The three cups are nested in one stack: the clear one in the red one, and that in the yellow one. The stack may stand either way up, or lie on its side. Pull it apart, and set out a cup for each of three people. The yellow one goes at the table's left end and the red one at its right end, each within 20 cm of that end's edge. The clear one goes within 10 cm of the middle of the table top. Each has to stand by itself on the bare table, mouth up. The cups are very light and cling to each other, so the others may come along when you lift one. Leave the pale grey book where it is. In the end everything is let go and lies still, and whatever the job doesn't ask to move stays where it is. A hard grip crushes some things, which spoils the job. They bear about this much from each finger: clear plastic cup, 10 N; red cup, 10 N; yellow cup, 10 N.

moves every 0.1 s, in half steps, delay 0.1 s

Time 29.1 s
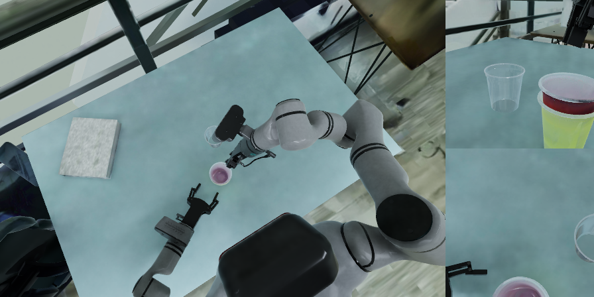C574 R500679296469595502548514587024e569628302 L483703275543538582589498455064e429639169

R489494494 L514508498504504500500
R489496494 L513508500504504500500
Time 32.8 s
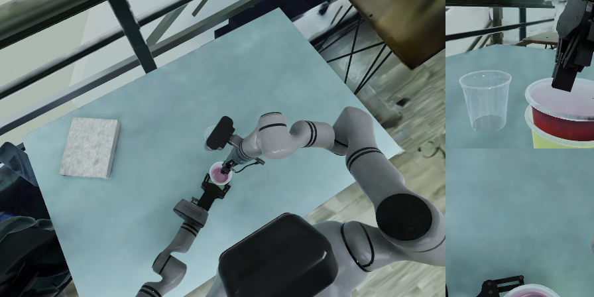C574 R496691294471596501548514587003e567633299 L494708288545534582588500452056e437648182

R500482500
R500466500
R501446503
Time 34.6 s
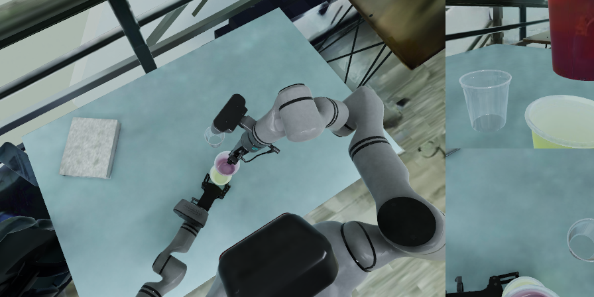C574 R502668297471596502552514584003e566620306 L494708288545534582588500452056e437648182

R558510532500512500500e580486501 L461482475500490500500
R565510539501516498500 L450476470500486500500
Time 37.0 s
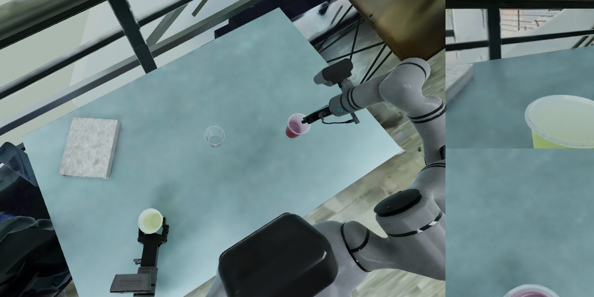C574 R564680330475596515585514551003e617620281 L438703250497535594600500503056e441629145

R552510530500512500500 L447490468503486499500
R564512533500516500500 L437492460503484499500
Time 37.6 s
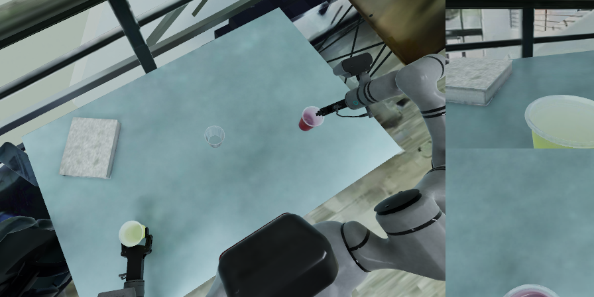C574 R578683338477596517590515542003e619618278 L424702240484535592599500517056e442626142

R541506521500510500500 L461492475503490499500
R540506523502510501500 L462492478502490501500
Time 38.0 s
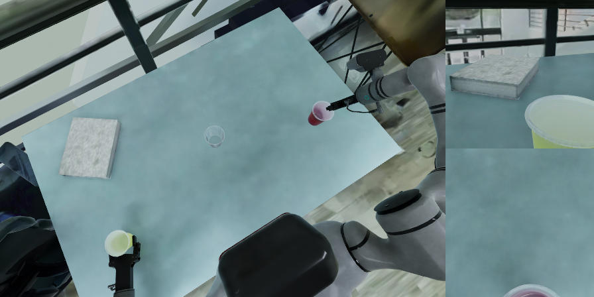C574 R589685343478596519593515534003e620618278 L414702233475535590597500526056e443625140

R539504525500510500500 L465494480503492499500
R537506524500510500500 L475500487503494499500
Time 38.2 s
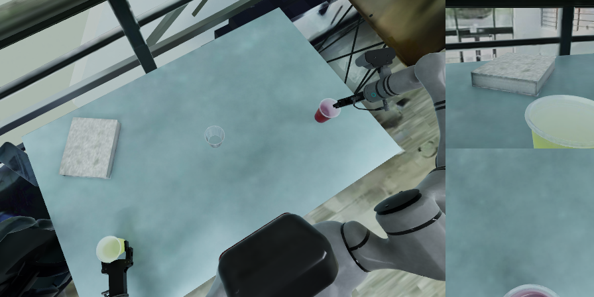C574 R595686346479596520594514530003e620617278 L409703230471536589595500531056e443624140

R550512530502510501500 L472506488504494502500
R556514531503512499500 L472510488504492502500
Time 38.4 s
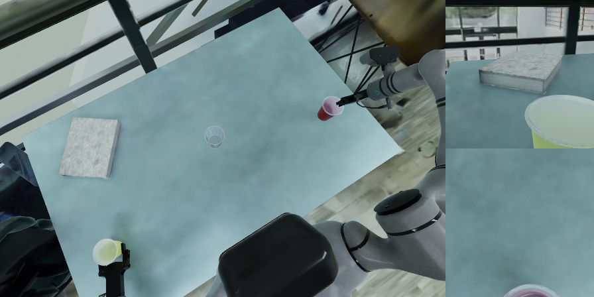C574 R599687348480596521595514527003e619616280 L406704227469536588594500533056e443625140

R548522530500512500500 L483514498504496500500
R542530529500510500500 L494522503
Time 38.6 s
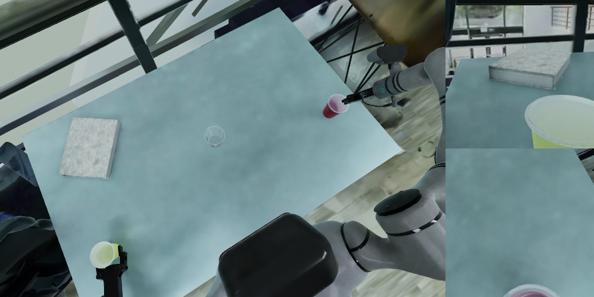C574 R605689351481596522596514522003e618616281 L403706226467536587593500536056e443627141

R523532517 L500510509502500501514
R505532507 L504498509503500499508
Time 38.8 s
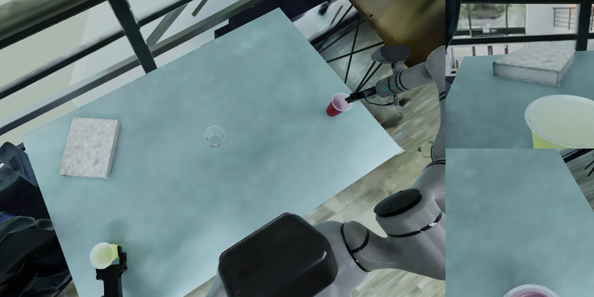C574 R609692354482596522597514519003e617616283 L403708225466535587593500536057e443629143

R499522502500500500521 L503494504503500499506
R497508501500500500521 L500494504
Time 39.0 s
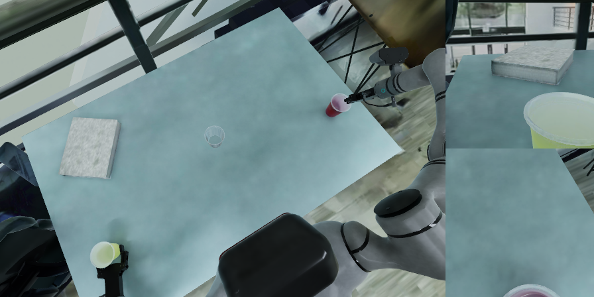C574 R610695354482596522597514519006e616617284 L403709226466535587593500536063e443629143

R497502501502500501514 L500494504
L500494504
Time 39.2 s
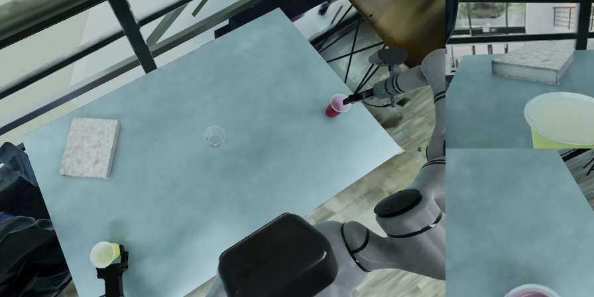C574 R609695354482596523597514519022e616617284 L403708226466535587593500536064e444629143

L500496504
hold
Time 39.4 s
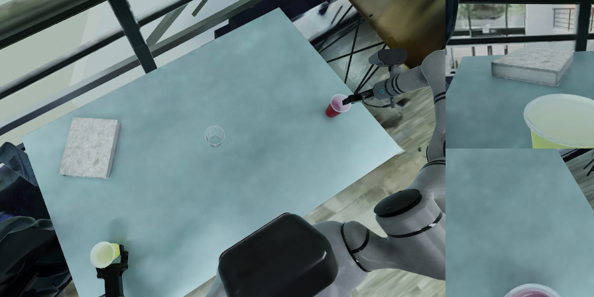C574 R609695354482596523597514519023e616618283 L403708226466535587593500536064e443629143

hold
L512496472
L523496444
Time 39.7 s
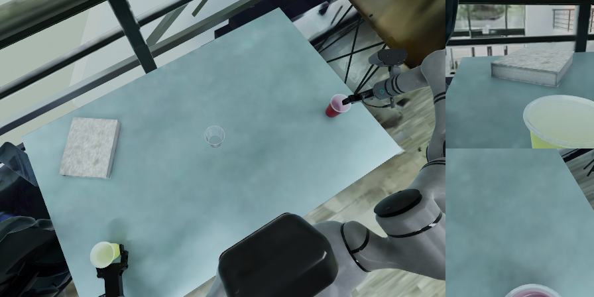C574 R609696354482596523597514519023e616618283 L403708226466534588593500536064e444629143

L519502442
R504470497 L516488456
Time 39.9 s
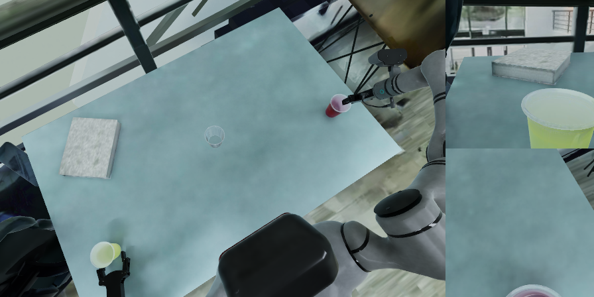C574 R609696354482596523597514519023e616618283 L405707221466534588593499536064e445628142

R506444492 L515476463
R508436493 L513478462
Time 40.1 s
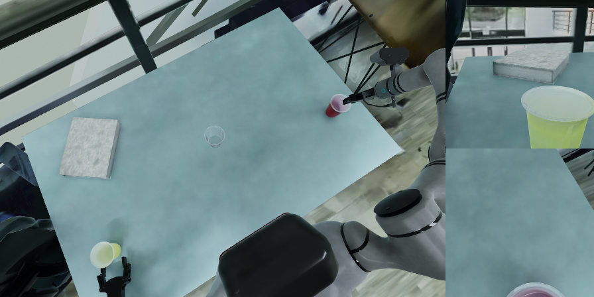C574 R609692354481595523597515519023e617616283 L407706216466534588593499536064e447626140

R508462493 L509486475
R514448482498498499540 L510464476
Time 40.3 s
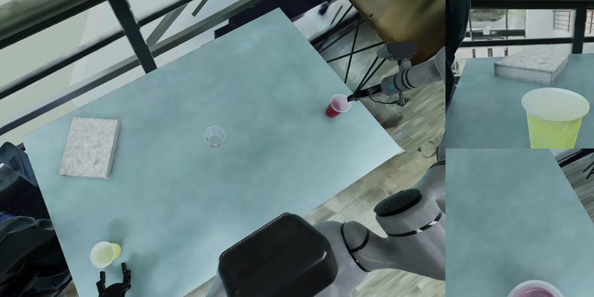C574 R610686353481595523597514519023e619613282 L408704213466534588593500536064e447624137

R522424466498500499540 L510436472
R519446481501500498527 L503458472
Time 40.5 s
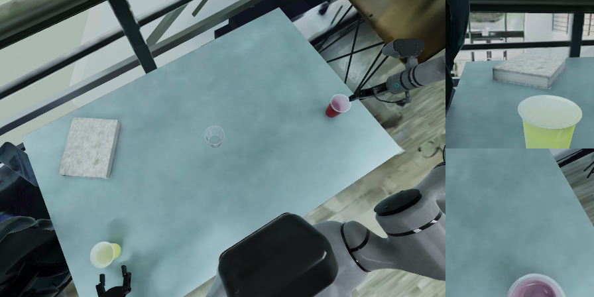C574 R611680351481596523597515519046e621611281 L410699211467533588593499536064e448620135

R510486489499500497508 L498490486
hold
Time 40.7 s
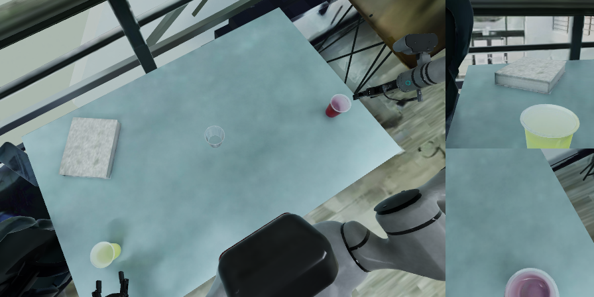C574 R612676349482596523597514519063e622608279 L410695209466534588593499536064e448616133

hold
hold
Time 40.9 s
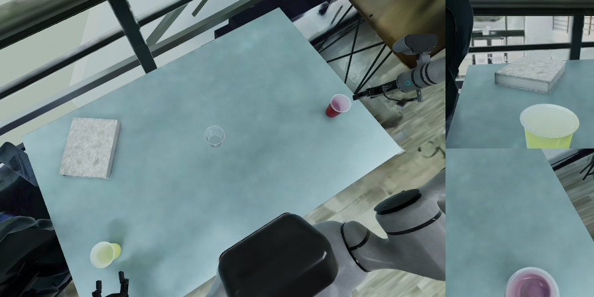C574 R612676349482596523597514519063e622608279 L410695209466534588593499536064e448616133

hold
hold
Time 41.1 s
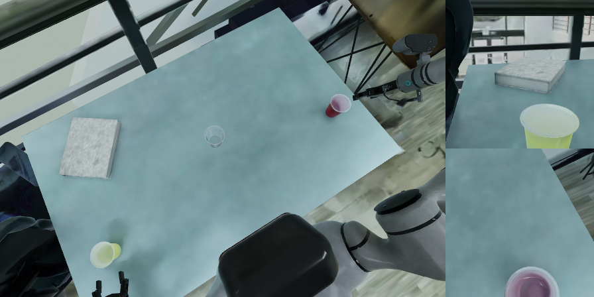C574 R612676349482596523597514519063e622608279 L410695209466534588593500536064e448616133

hold
hold
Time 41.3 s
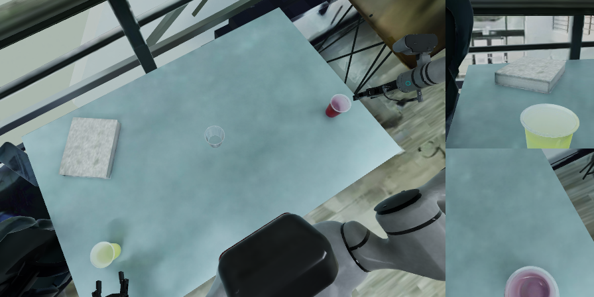C574 R612676349482596523597514519063e622608279 L410695209466534588593500536064e448615133

hold
hold
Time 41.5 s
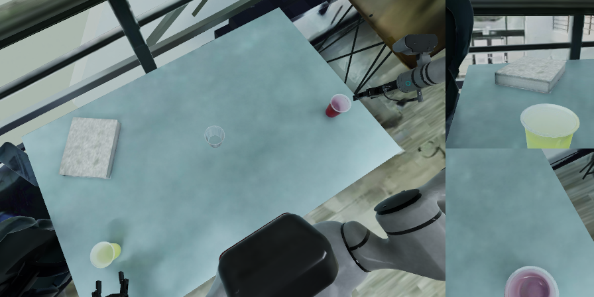C574 R612676349482596523597514519063e622608279 L410695209466534588593500536064e448615133

hold
hold
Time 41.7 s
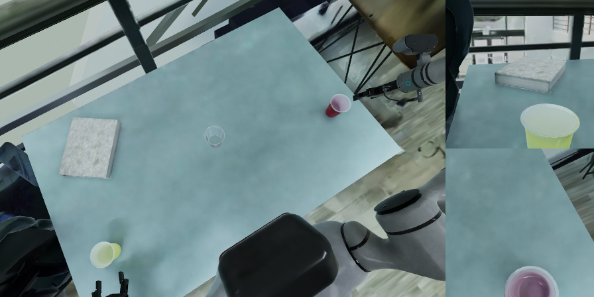C574 R613676349482596523597514519063e622608279 L410695209466534588593500536064e448615133

hold
hold
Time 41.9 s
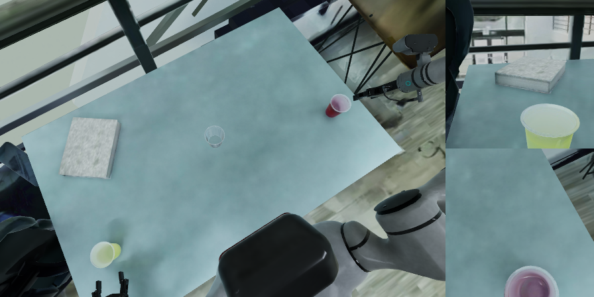C574 R613676349482596523597514519063e622608279 L410695209466534588593500536064e448615133

hold
hold
